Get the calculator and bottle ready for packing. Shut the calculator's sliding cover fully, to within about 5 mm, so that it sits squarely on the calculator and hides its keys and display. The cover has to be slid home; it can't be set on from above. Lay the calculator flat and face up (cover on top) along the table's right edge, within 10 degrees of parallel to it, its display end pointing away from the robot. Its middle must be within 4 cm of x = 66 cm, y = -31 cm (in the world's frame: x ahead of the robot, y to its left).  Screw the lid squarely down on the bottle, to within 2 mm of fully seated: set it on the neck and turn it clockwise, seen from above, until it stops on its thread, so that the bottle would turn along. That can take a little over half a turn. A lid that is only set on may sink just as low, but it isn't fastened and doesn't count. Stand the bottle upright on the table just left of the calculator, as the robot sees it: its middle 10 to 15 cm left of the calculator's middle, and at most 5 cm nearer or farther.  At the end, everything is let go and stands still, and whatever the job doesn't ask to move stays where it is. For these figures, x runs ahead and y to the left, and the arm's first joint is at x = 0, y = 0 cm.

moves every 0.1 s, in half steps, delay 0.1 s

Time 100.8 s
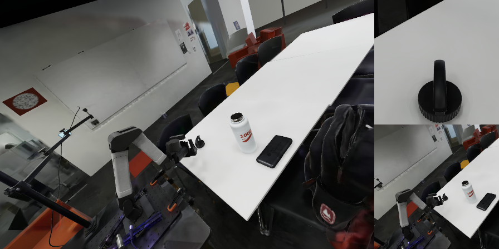C528 R436641423528537589595502469060

R528518553500506500500
R525520550499506503500
R523524545497506503495
R521522537498506505495
R518524534498506505500
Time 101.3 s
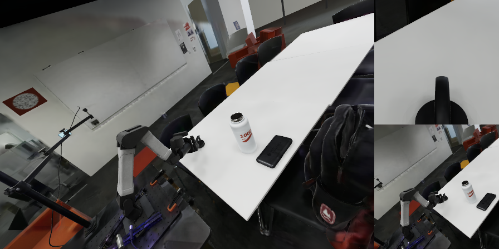C528 R439644434528535590596500471050

R516526528496506506500
R516524524496506506500
R514518524497506503500
R513512521499506503500
R515508522499506503500
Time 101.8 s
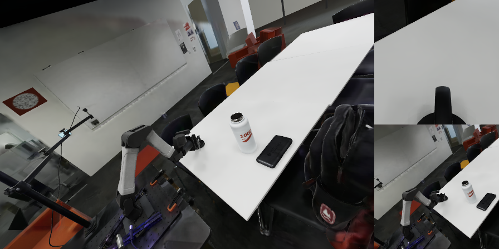C528 R441646440527534590596500471048

R515508520
R514506518499504503500
R512508514
R510512509498504505500
R508514503498506505500
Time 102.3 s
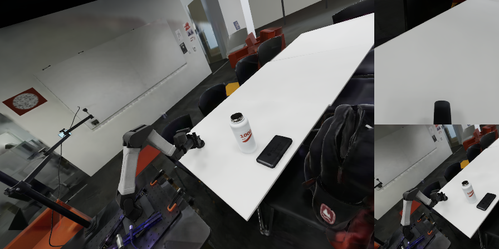C528 R443645444528533590596499471048

R507512501498506505500
R506512500498506505500
R506510500498504505460
R506510500497504503460
R504508500497504503464
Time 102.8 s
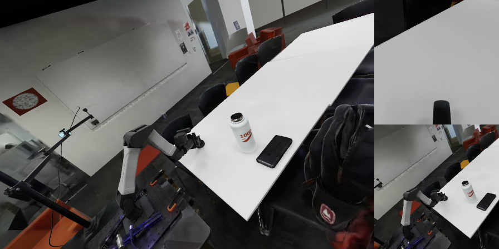C528 R443646444528533590596499471026

R504506500499504503485
R502506499499502503486
R501506497498502501486
R499506498498500501486
R498500496
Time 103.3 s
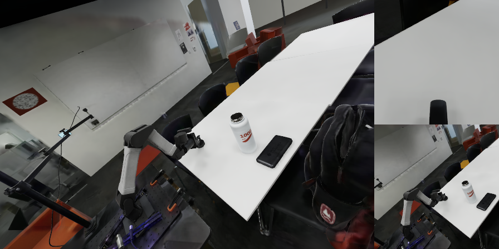C528 R444646445529533590595500469015

R498494496
R498494496
R498494496
R498494496
R498494496
R498494496
R498494496
R499496498
R499496498
R499496498
R500496500
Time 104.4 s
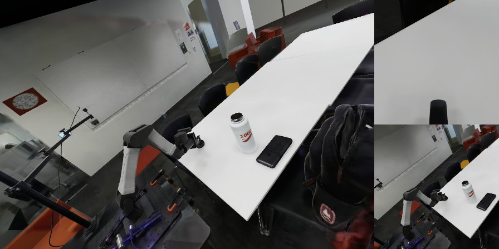C528 R443646444529535589595501469015

hold
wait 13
R499464498498500501490
R496432495497500503490
R501400493497502503490
R514378497501504497490
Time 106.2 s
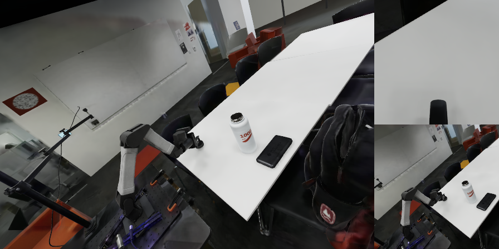C528 R442643443528538588595502469015

R530374488505508496490
R539384480503512497490
R554400463499518498490
R571406452499524498490
R581402450501526497490
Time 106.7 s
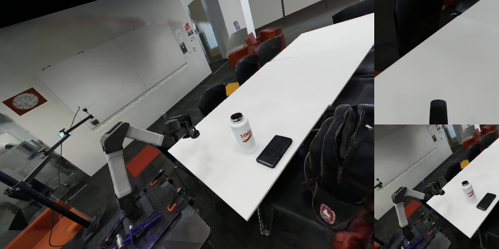C528 R447619440534534588593500464015

R585396450502526495490
R586390452504526494490
R584388453504526494490
R583384455506524493490
R583382455507524491490
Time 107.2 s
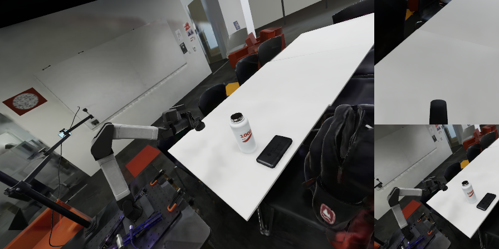C528 R463601429549532581586497449015

R582400458508522493490
R581420460506520493490
R569442468505516496490
R574442463508516493490
R584438457511514489490
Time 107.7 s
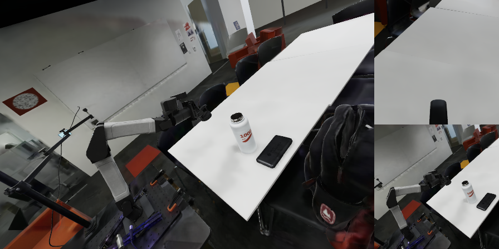C528 R478585420561527574578494438015

R590446450512514487490
R592458449512514487490
R578474459512510487490
R575478467512508487490
R574472470511506485490
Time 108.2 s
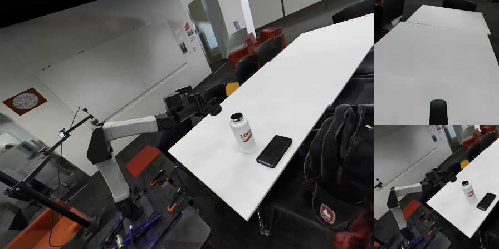C528 R493578407572520567569492428015

R572462470512504482490
R557460481512502482490
R546480486510502487490
R534498493507500491490
R531510496506498493490
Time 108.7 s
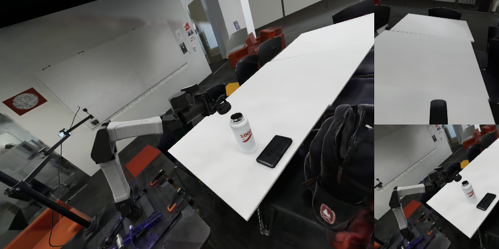C528 R503576400576514563565491424015

R527514498507498495490
R523512499505498496490
R523510497505498496490
R524512495505500496490
R524512495505500496490
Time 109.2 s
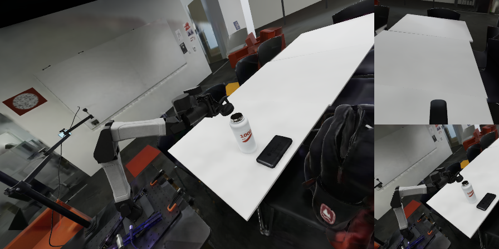C528 R505579399576513563565491424015

R524514495505500496490
R523514497505498496490
R519512499505498496490
R516510502
R513506505
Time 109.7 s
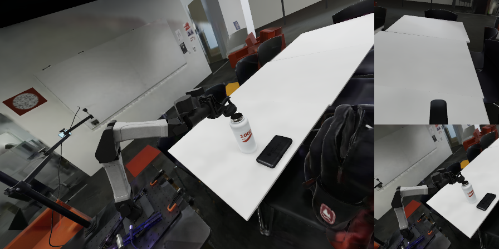C528 R507580397577513563564491423015

R511506506
R511508506
R511508506
R510508504
R507502501
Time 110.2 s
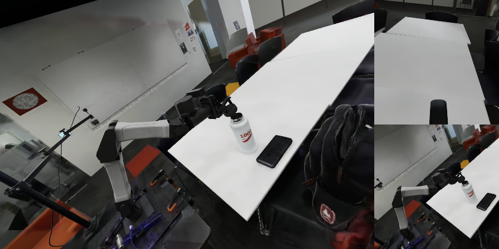C528 R507581397577512563564491424015

R504492500
R504484500
R503486501
R503488501
R503490501
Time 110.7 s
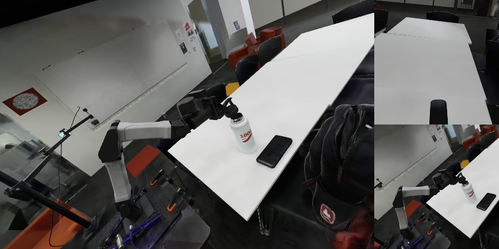C528 R508582397576511564565492424015

R501492502
hold
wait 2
R497510499
R497518499499500498490
R495526498
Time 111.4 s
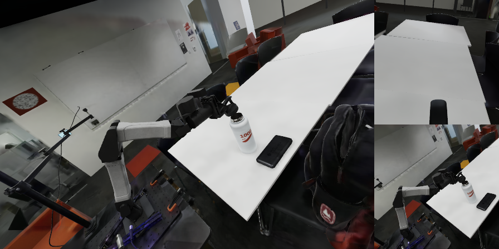C528 R508581398576510564564491424015

R493538499
R490560497498500505490
R492570497497500508490
R500562500497500508490
R505546502497500508490
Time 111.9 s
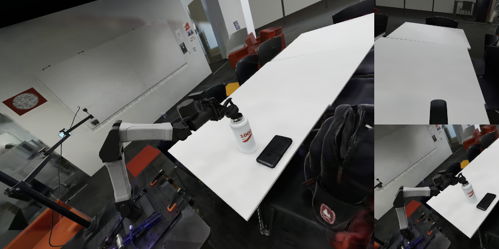C528 R508584398577508564564491424015

R505542502497500510490
R505538502496500510490
R505536502495500513490
R503542503492500518490
R501546502490500523490
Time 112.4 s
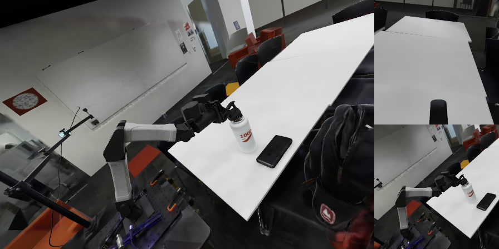C528 R510588398576511563564492424015

R499548503490500528490
R496548502489500531490
R494552500488500533490
R493556499487500536490
R492558497485500538490
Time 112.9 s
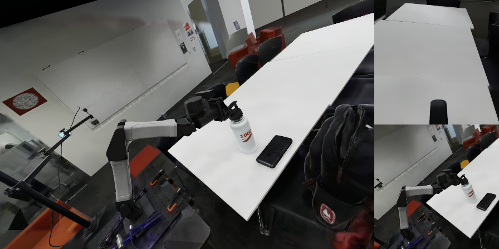C528 R512589398575520563565495424015

R497540499487500531490
R503520503490500523490
R501516502493500516490
R498518501494500511490
R493524499495500509490
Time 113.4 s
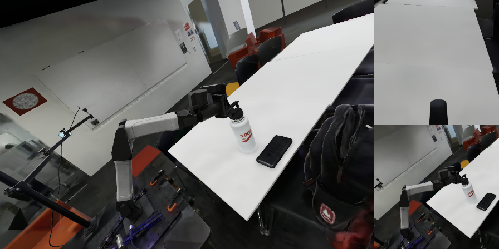C528 R513589399572530562565499424015

R493526499495500509490
R497522497496500506490
R497520499496500506490
R497520499496500506490
R497516499
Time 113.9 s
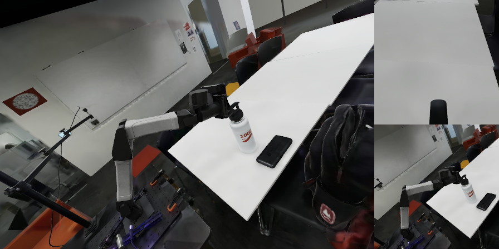C528 R513590399572533562565500424015

R497510497
R497506497
R497504499
hold
hold
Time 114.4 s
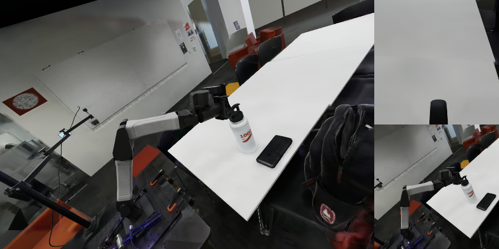C528 R513592398571535561565501424015

hold
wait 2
R500500500500500500520
R500500500500500500520
R500500500500500500519
hold
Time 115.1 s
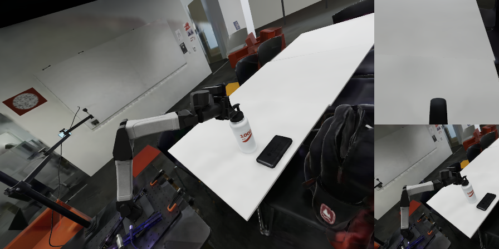C528 R513592398571535561565501424035

hold
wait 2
R497464497503500492505
R489432494504500488505
R485444491503500490506
R482454488503500492500
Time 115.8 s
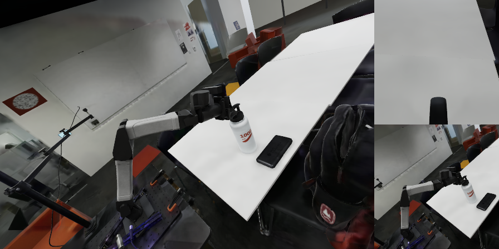C528 R512591398571535561565501424039

R479472487
R480492489502500499500
R483500490
R485496491500500500500
R485492491
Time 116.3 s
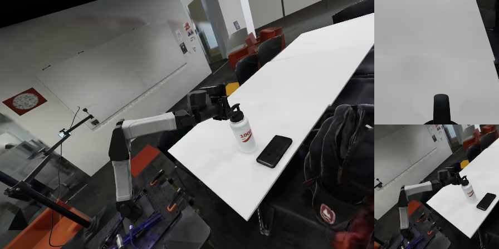C528 R510591397571535561565501424040

R487488488
R487486490
R490478491
R495468493503500492500
R496464495503500492500
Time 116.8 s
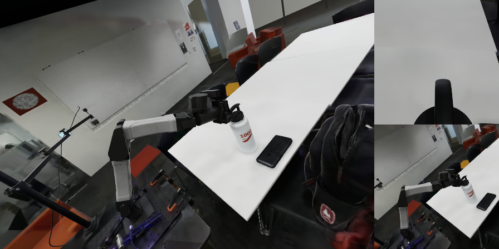C528 R509595397570538561565502424040

R496466495503500492500
R495464493503500492500
R496468495504500494500
R498478496
R500492500
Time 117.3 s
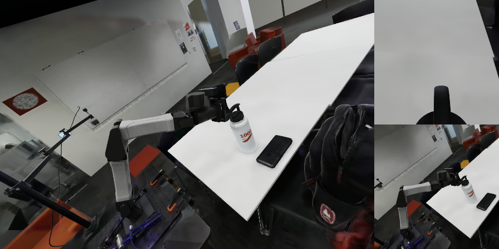C528 R508590396571535561565500424040

R499508503
R497514503
R496514502
R496512502
R498512501
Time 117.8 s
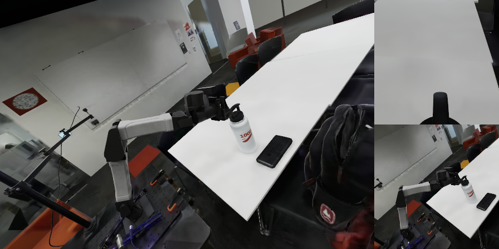C528 R508589396572534561565500424040

R499508503
R501506502
R501506502
R500506500
R501506502
R501506502
R500506500
R500506500
R500506500
R500506500
R500506500
R500504504500506500500
R499502507499514498500
R497504508499518498500
R492506512499520498500
R490500517501520497500
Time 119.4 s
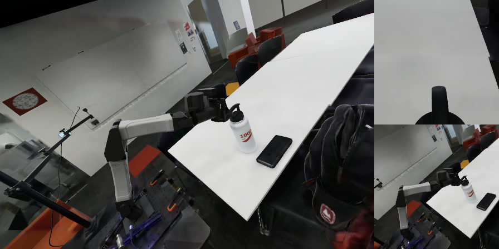C528 R508592396573536558561501421040

R493488516502522495500
R499496513502524495500
R503506512500524496500
R508490514501526493500
R511476515504528490500
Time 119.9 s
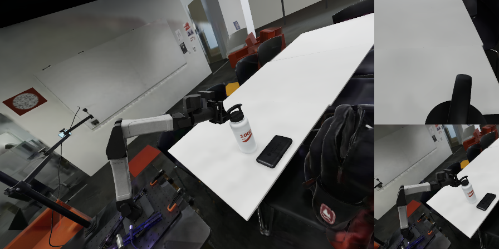C528 R505596400578539549553501415040

R508486514501530493500
R505496513501530497500
R507500512499532498505
R512502513499532498505
R513502510499532498500
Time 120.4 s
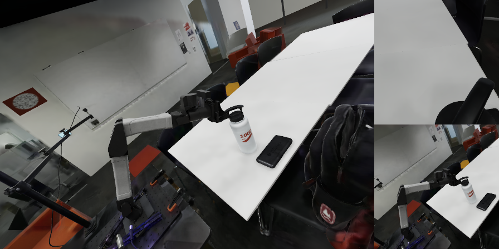C528 R505596404585538537539501408043

R513502510499532498500
R512504508497532499500
R514506507498532501500
R515490515501530497500
R519474520504528494500
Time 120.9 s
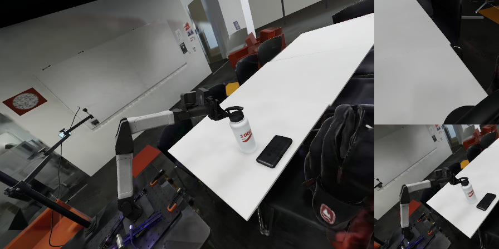C528 R507596408590537522524500403044

R512474514504520494500
R506478510502512495500
R502486506500506496500
R503490503
R502490506
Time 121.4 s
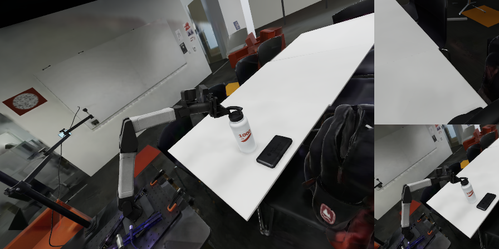C528 R508594410592536514515500401044

R502492506
R502492506
R502494506
R502494506
R502494504
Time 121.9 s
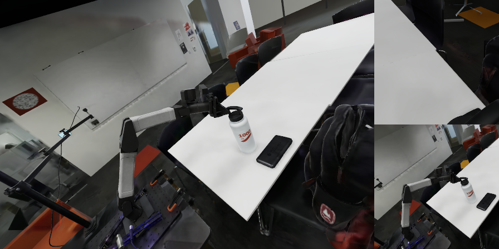C528 R509593410593535512513499401044

R500496504
R502496504
R502496504
R501496502
R501496502
R501496502
R501496502
R501496502
R501496502
R501496502
R501496502
R501496502
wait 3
